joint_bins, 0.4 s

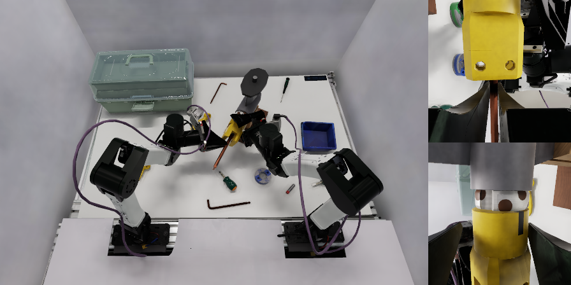R joints 34 91 35 43 13 81, 373 -49 158, 91 36 -21, -11 -27 -96, 81. L joints -25 100 41 45 51 -69, 291 5 150, 23 -96 -17, -12 -20 97, 10. Camera -167 25 946, 50 2 -87, -1 -100 -2

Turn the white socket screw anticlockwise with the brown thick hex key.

134 126 160 58 140 112 255 128 128 128 128 128 128 0
